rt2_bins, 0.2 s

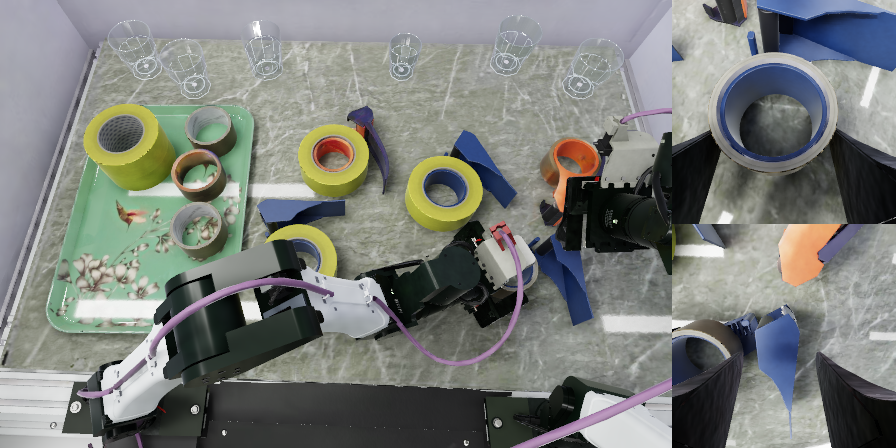R 268 -347 111, 54 3 -84, 6 -100 0, 58. L 222 -240 38, 41 -86 -31, -90 -43 2, 84. Camera -1 2 731, 40 3 -92, 3 -100 -2

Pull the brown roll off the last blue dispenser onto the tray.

0 123 129 109 129 134 129 81 128 128 128 128 128 128 62
